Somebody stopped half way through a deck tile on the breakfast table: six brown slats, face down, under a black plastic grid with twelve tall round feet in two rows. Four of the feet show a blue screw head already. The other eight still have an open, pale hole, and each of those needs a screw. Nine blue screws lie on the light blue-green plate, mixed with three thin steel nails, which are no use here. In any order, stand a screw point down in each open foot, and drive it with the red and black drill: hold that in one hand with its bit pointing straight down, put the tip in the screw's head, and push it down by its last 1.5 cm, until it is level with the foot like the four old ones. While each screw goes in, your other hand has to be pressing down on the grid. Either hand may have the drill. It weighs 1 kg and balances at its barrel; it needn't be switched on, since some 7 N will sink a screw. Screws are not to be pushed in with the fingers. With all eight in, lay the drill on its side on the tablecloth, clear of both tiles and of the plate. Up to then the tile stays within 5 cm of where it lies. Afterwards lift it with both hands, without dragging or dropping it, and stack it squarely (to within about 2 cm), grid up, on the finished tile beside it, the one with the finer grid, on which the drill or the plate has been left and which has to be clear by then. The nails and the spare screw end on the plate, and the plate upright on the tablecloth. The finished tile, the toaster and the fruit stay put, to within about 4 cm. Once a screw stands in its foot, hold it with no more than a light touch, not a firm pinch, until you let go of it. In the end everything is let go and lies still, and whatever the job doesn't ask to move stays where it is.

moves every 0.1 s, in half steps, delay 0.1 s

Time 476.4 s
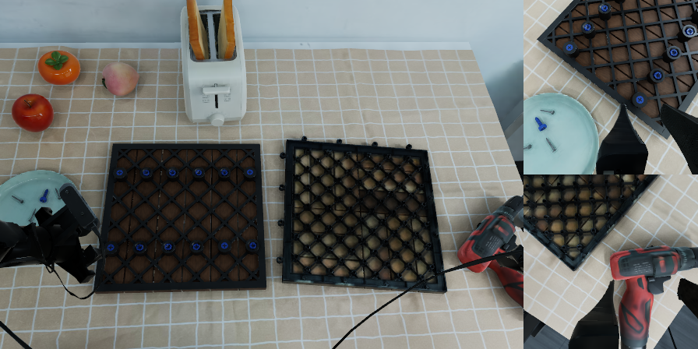C562 R623690322479595524578501563080 L439697319536587535564504424045

R358500540485502490467 L512504496494500494500
R356502545491500487467 L508502498
R357500547498500483480 L506500499
R358500549502500483500 L504498500
R358500549507500487500
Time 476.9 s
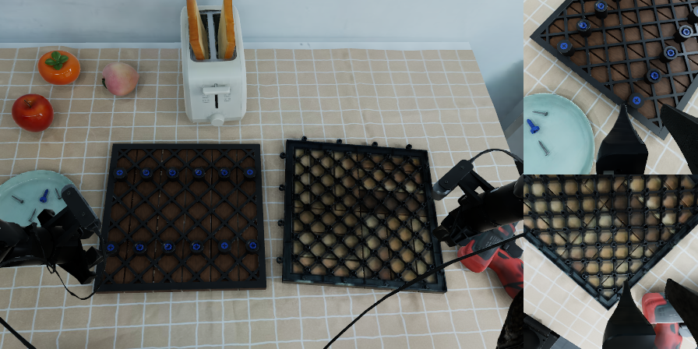C562 R595691330485598515576502565047 L441698319538587533564501423045

R359500551510502490500
R357498551514504492500
R357500554516506496500
R357500559518510499500
R355498564521512505500
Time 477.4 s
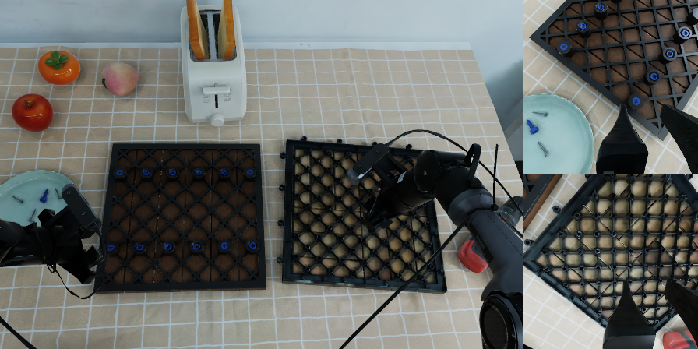C562 R564692339491598519575494566047 L441697319538587533564501424045

R353496565523516508500
R351494564523520513500
R351494564524522519500
R349494565524524523500
R354492562521524527500
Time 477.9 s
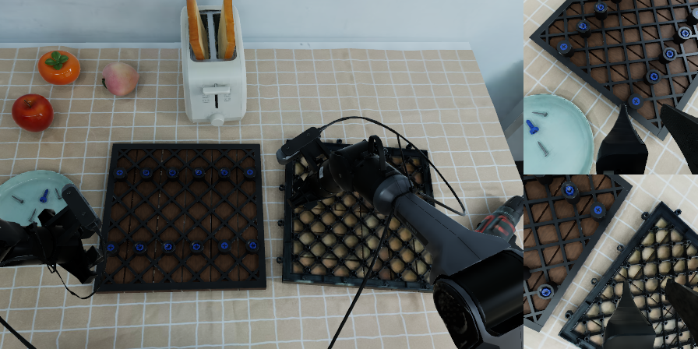C562 R534694350489594531582491557047 L441697319538587533564501424045

R359492559521524530500
R390496550519520526500
R415500541514516522500
R451506526510510515500
R475508520507506510500
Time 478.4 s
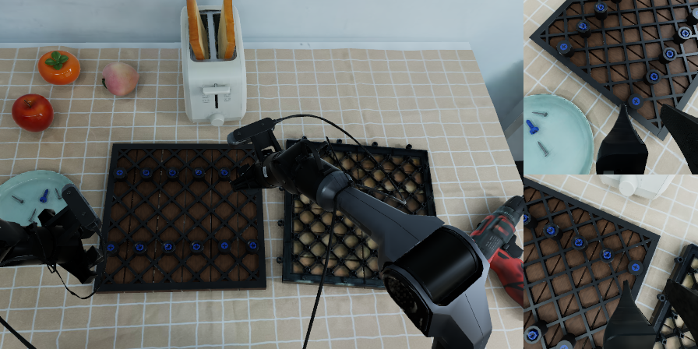C562 R510697358481589542590499544047 L441697319538587533564501424045

R487500514507502505500
R492494511506500503500
R496492509
R498492508
R497492506
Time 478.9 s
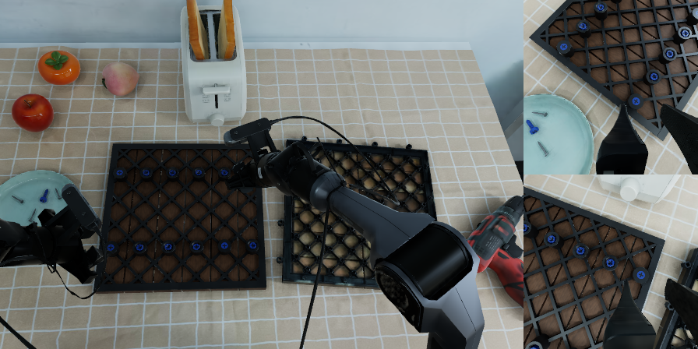C562 R508699360480587544591500542047 L441697319538587533564501424045

R497492506
R497492504
R499494503
R499496503
R498496501
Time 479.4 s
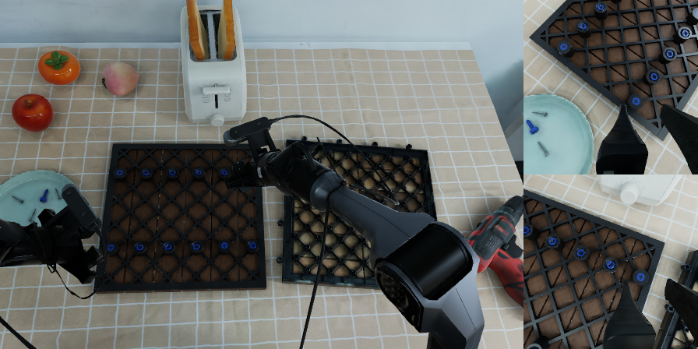C562 R508698360479587545591500542047 L441697319538587533564501424045

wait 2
R501502502 L501506502
R501508506 L503512501
R498522510 L506526503
R499536514 L506538503500502500500
R500542516 L506546503
R500540516 L508546502
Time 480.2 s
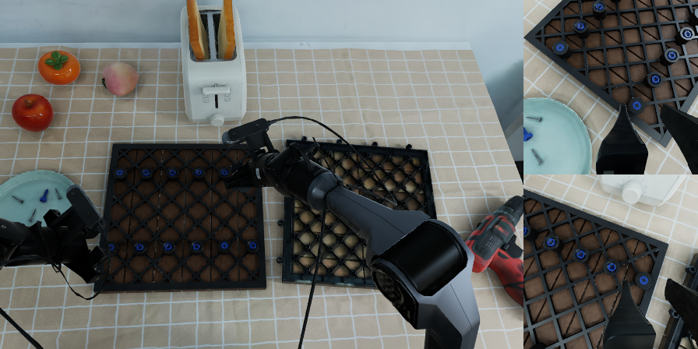C562 R507701361478586545590500543047 L442700320539586533564500423045

R500530516 L507538501
R500522516 L505534502
R500512513 L502524499
R502506512 L501518497
R501502511 L499514494
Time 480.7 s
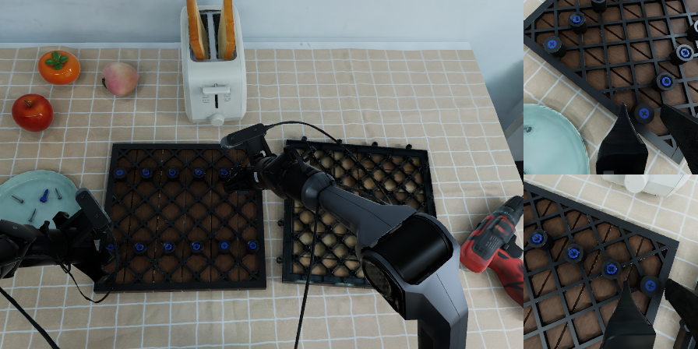C562 R507707363479587545590500543047 L444706321539586533564500423045

R502500508 L498512492
R502500508501502502460 L498510492499500503460
R502502508501502502460 L498510492499500503460
R501502506500502500468 L499508494499500503469
R497500504500500500476 L498506496498502501475
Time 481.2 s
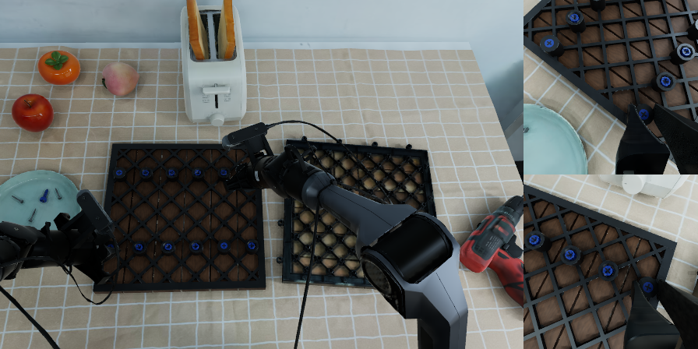C562 R507707363479587545590500543026 L444706321539586533564500423025

R497500504501500502475 L500506496498502501475
R499500503501500502475 L500506496498502501475
L498506496
L500504496
L500504496
L500504496
L500504496
L500504496
L500504496
L501504497
L501504497
L501504497
L500504496
L500504496
L500504496
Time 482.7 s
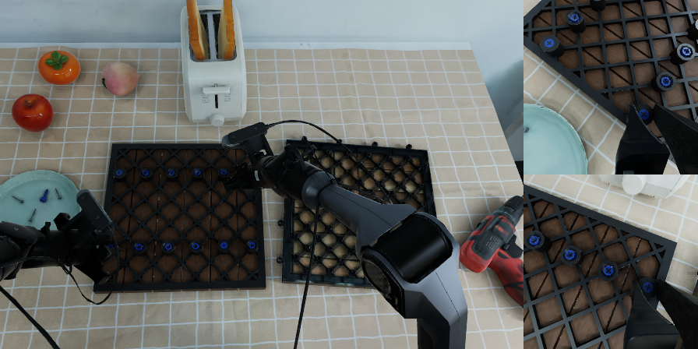C562 R507707363479587545590500543026 L444706321539586533564500423026

L501504497
L501504497
R497484506504500503490 L500494500500500500490
R492468511507500505490 L501484502502500499490
R490444515510500506490 L502468504
R486422516512500510490 L500452504
R486406516511500508490 L500434504
R491390516511500508490 L503420505505500497490
R495380516512502505490 L506410506506500494490
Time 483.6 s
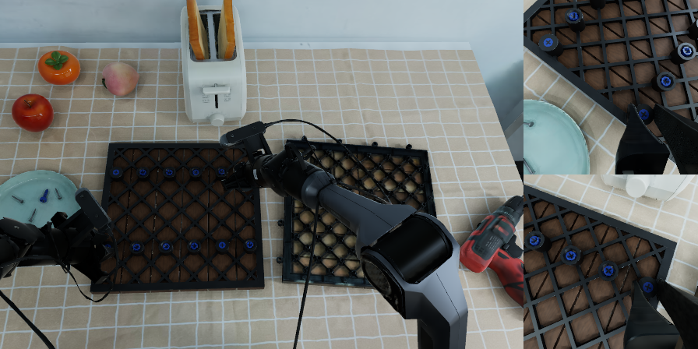C562 R506705363477587545590501544026 L443704320537587532565500424026

R499378514512502505490 L507410505506502494490
R500386513513502507490 L507418505506502494490
R499398512510502506490 L508426502506502494490
R506412511510502506490 L515440503506502494490
R511420512511502508490 L521448505507502496490
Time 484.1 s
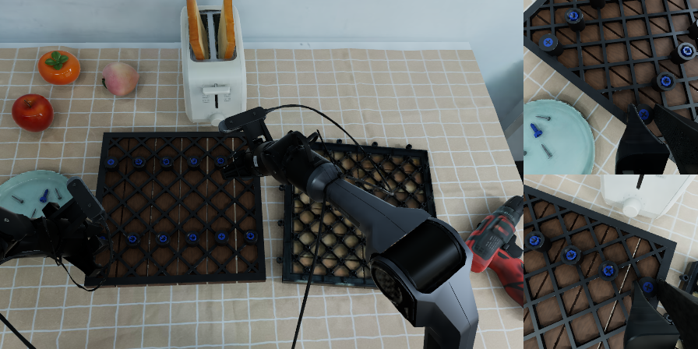C562 R506695364478586545590500544026 L443694321537587532565500424026

R530428513513504507490 L538456507507504496490
R546432514513504507490 L550458509507504496490
R569436515513506507490 L574462510507504496490
R584438516513506507490 L586462513507504496490
R603440518514506506490 L602462513507504496490
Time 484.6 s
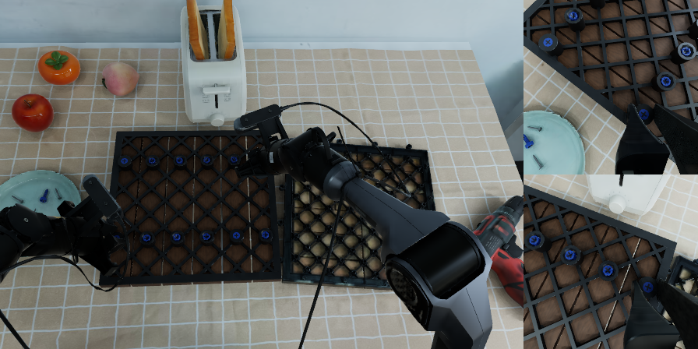C562 R514693364479587545590500544026 L451693321538587532565500424026

R611442517514508506490 L611462516507506496490
R619444518514508504490 L617464515507506496490
R621446519515508503490 L617464515507506496490
R623446518515508503490 L618464514507506496490
R625448517514508501490 L617464515507506496490
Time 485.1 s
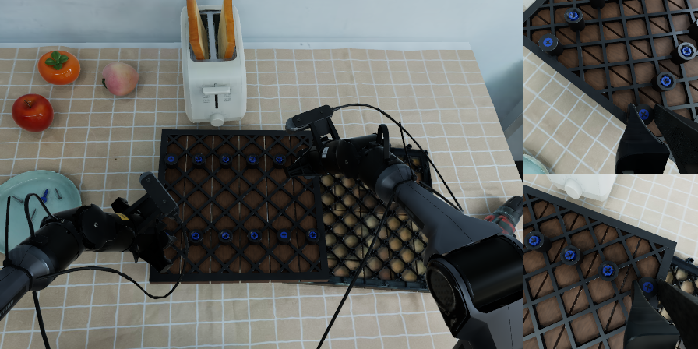C562 R537693364480587545591499542026 L473692322539587531563500422026

R625448517514508501490 L616462513506504494490
R625448517513508500490 L616462513506504494490
R627450516513508500490 L617462510506504494490
R628450515513508500490 L616460508504504495490
R627450513513508500490 L614460509505506497490
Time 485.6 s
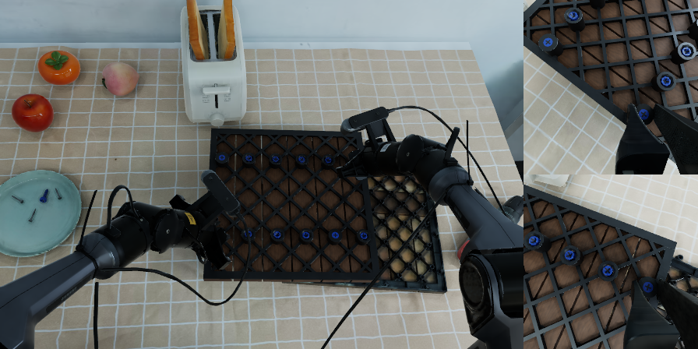C562 R562693364482587546592499539026 L497693324540587530561499421026

R627450513513510500490 L614458509505506497490
R624454511512508498490 L610458507505506497490
R619458511511508499490 L608458506504504495490
R603464511509504500490 L593462505
R590466511507504501490 L582464506503502496490
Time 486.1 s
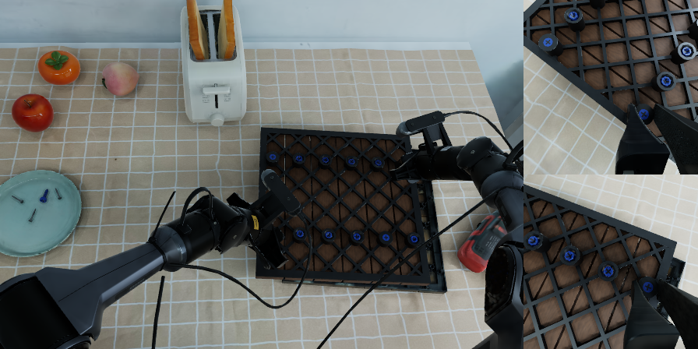C562 R586693363484587546593498536026 L520694326541586529558500419026

R566468510507502501490 L560464506
R550470509506502503490 L545464508
R527468508506502503490 L526462506
R513468507505500504490 L513462507504502498490
R503462510506500503490 L504458507
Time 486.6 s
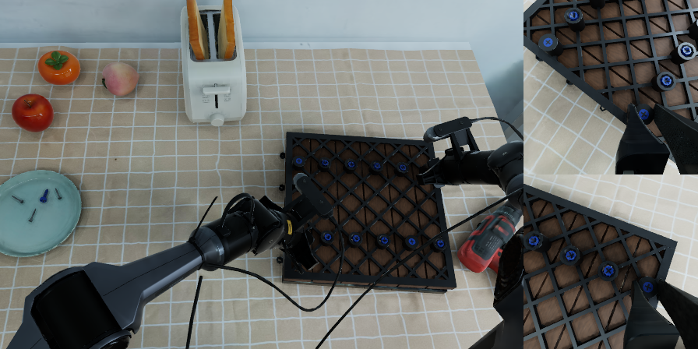C562 R598696363484588544594499535026 L532696326541587528558499418026

R499458512506500503490 L500456509
R498456513508500502490 L500454509505500497490
R498454513508500502490 L500454509505500497490
R497454511508500502490 L499454507505500497490
R497454511508500502490 L499454507504500495490
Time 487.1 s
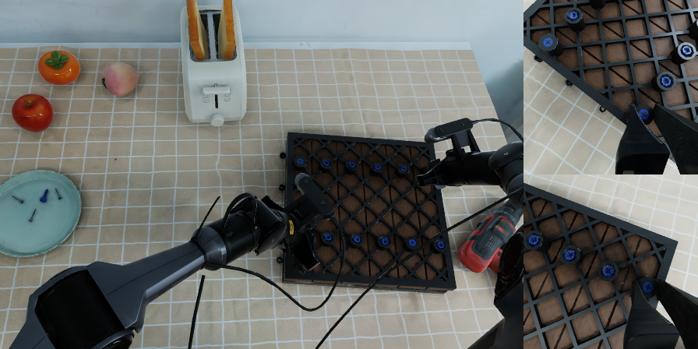C562 R599697363484589544594500534026 L532696326541587528557500418026

R496460509508500502490 L500458504
R498468508507500501490 L499466503
R499478507 L501476502
R500490504 L503486501
R502496504 L504490500
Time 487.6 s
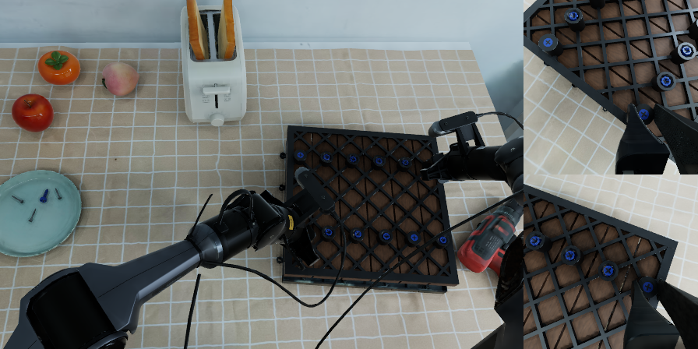C562 R598692363482587546594501535026 L531692327541586529557501418026

L504494500
L504494500
L504496500
L504496498
L504496498
L504498498
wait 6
R503504501 L502502499
R503508501 L503504501
R503518501 L503514501
R503526501 L503522501
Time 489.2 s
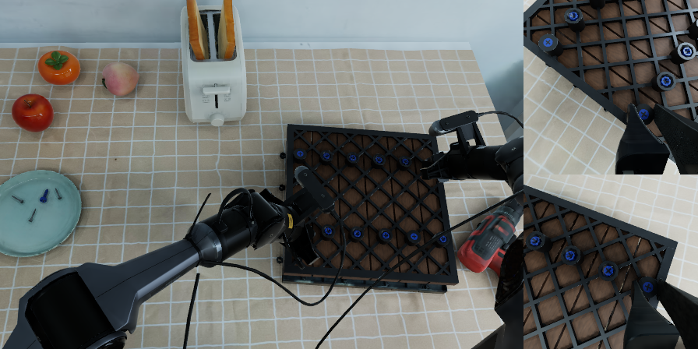C562 R598692364482587546594501535026 L531692327541586530557501418026

R503536501 L504532500
R503542501 L504540500
R503544501 L504540498
R503538501 L504536498
R503530501 L502528499
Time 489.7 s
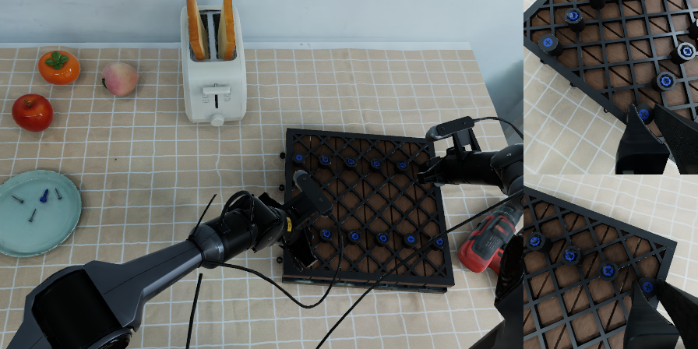C562 R598696364482586547594501534026 L531696327541586529557501418026

R501526502 L502522499
R500522500 L502520499
R500522500 L502520499
R502524499 L501524497
R501526497 L498528496499500503490
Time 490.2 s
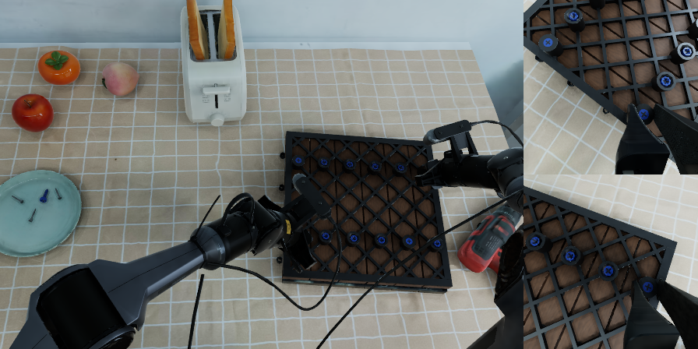C562 R598699364482586547594500535026 L531699327541586529557501418026

R499524498 L498526496
R499522498 L498522496
R501516497 L498518496
R501516497 L498518496
R501514497 L498516496
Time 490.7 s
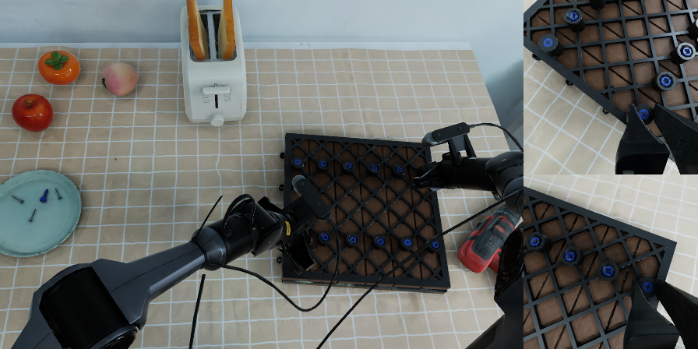C562 R598700364482586548594501534026 L531700327541586529557501418026

R501514497 L498516496
R499512498 L498514496
R499510498 L498514496
R501508497 L498512496
R501508497 L498512496
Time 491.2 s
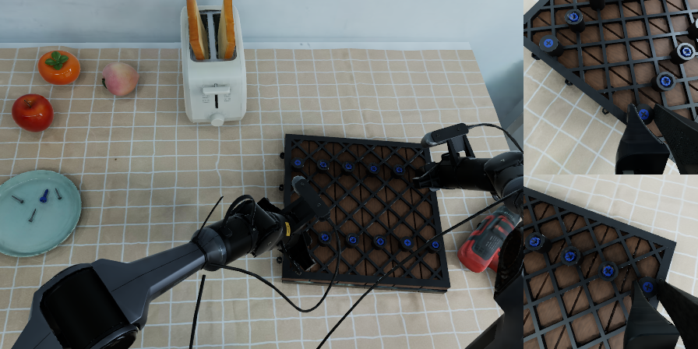C562 R598701364482586548594500534026 L531700327541586529557501418026

R501506497 L498510496
R501506497 L498510496
R501504497 L498510496
R501504497 L498510496
R499504498 L498508496
R499504498 L498508496
R499504498 L498508496
R499504498 L498508496
R499504498 L499508498
R499504498 L499506498
L499506498
L499506498
L499506498
L499506498
L499506498
L499504498
L499504498
L499504498
L499504498
L499504498
L499504498
L499504498
L499504498
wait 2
R499502498498500501520 L500502500500500500520
R499502498498500501520 L500502500500500500520
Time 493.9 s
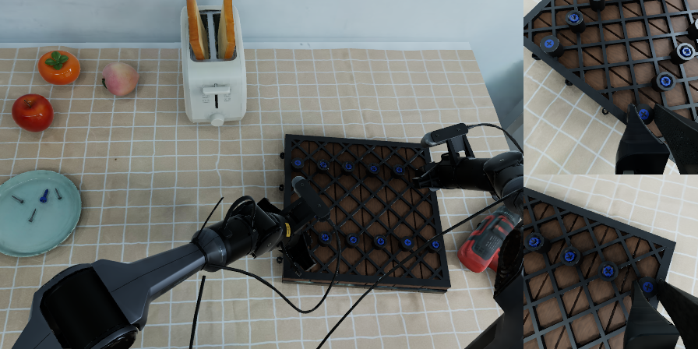C562 R598701364483586548594500534027 L531701327541586530557501418027

R499502498498500501517 L500502500500500500517
R485502490495496507500 L497486515502494495500
R483502489495494507500 L493486517502494495500
R485500490495494507500 L495488516502494495500
R485502490494494506500 L495488516500494496500
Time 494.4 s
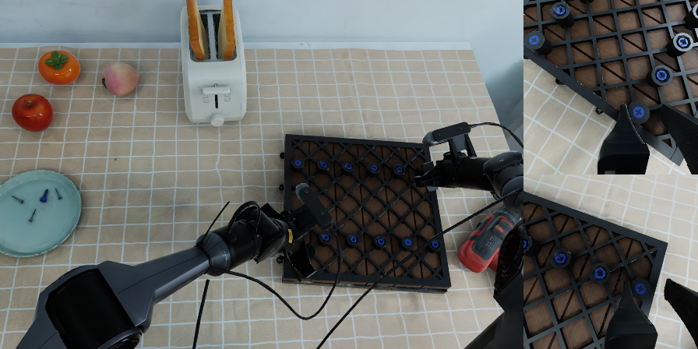C562 R600701365486586549595497532046 L532703325540587528554502416044

R486500491496496505500 L497488511500494496500
R487502493 L497488511
R489500497 L497490511
R492500498 L498490508
R494494497 L495484507
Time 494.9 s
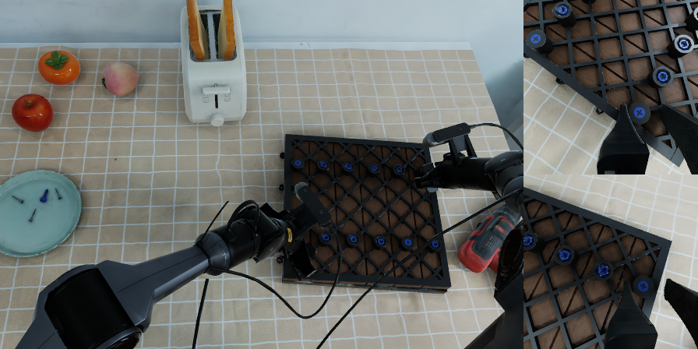C562 R599701364484586548594499534046 L532703325541587528556501417044

R497486495 L497478499
R500470491 L497464495
R502454487 L497448490
R508444485 L496434488
R511438483 L493428488
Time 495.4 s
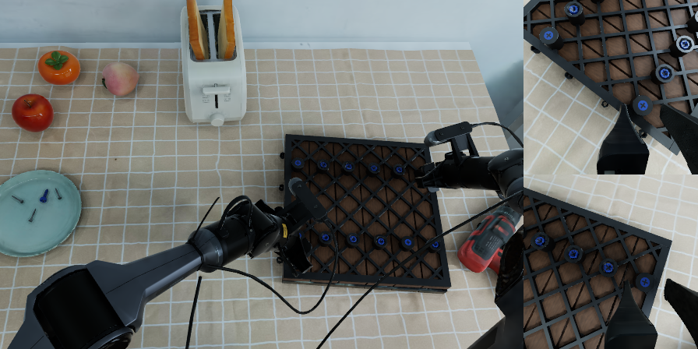C562 R598698363483587547594501534046 L529699325540587528558500418045

R514432479 L488426486
R514428475 L484424483
R514420467 L478414480
R516412462 L473406476
R516414462 L473410476
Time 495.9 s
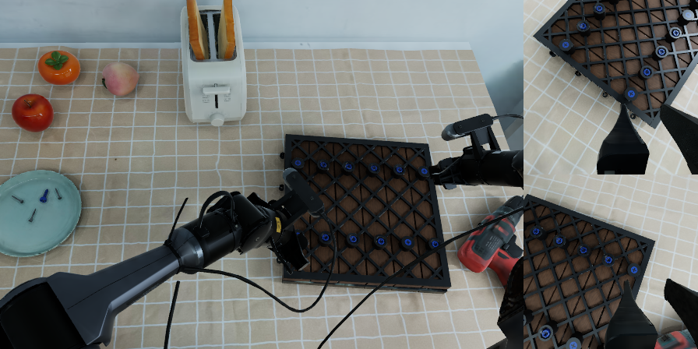C562 R601685358483587547594500534046 L525685322541587528558499418045

R515422465 L474418477
R511442474 L483436484
R508458482 L490450490504504500500
R507476492 L500466496506504499500
R505486497 L504474500506504499500
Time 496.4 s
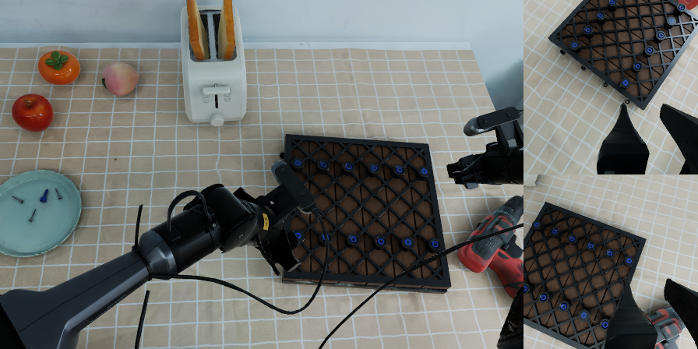C562 R602672352482587546594501535046 L520674318540588527558499418045

R504490500 L508476502508502498500
R504490500 L508478502506502499500
R504490500 L508476502507502496500
R504490500 L510478502507504496500
R504492500 L508482502505504497500
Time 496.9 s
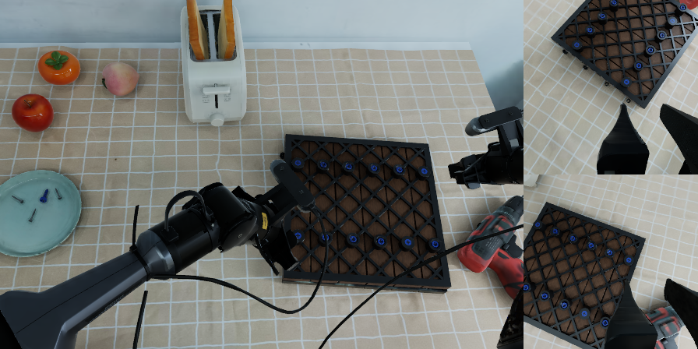C562 R603672352482587546594501535046 L519673319539588528558500419045

R503494501 L508486502
L507492501
L504498498
hold
hold
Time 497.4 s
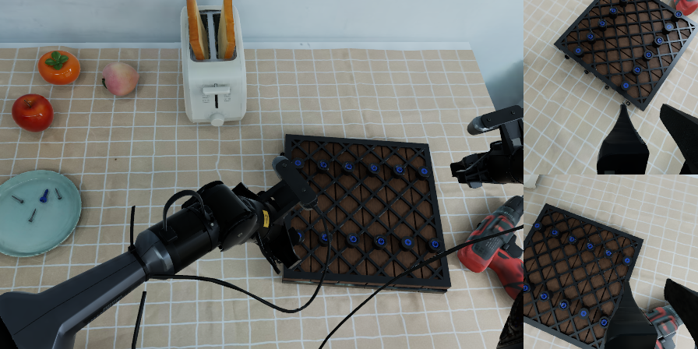C562 R603671352483586547594500534046 L520671319541587529557501418045

hold
hold
hold
hold
hold
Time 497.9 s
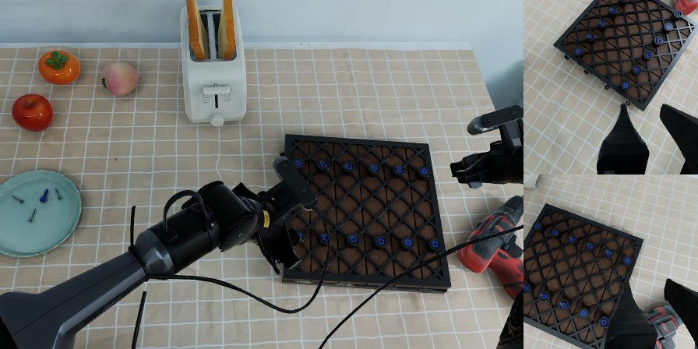C562 R603671352483586547594500534046 L520671319541587529557501418045

hold
hold
hold
hold
hold
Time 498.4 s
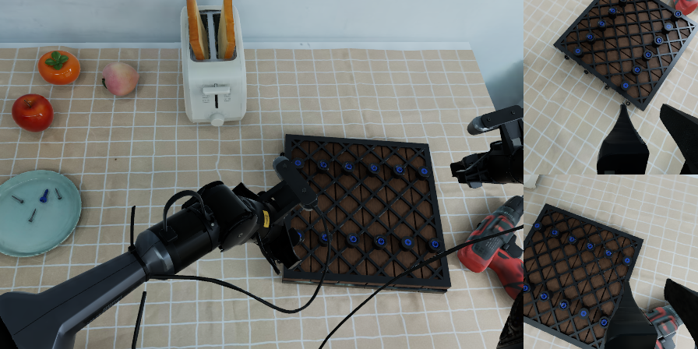C562 R603671352483586547594500534046 L520671319541587529557501418045

hold
hold
hold
hold
hold
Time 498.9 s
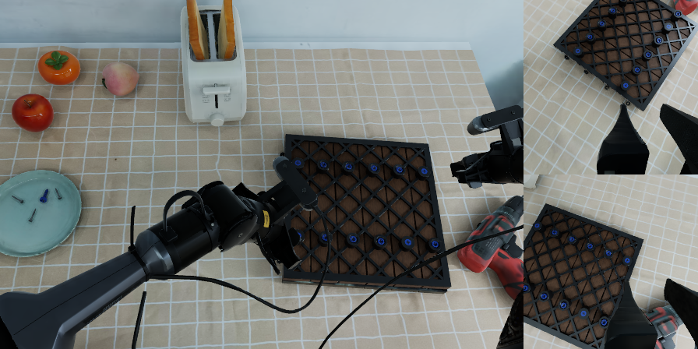C562 R603671352483586547594500534046 L520671319541587529557501418045

done
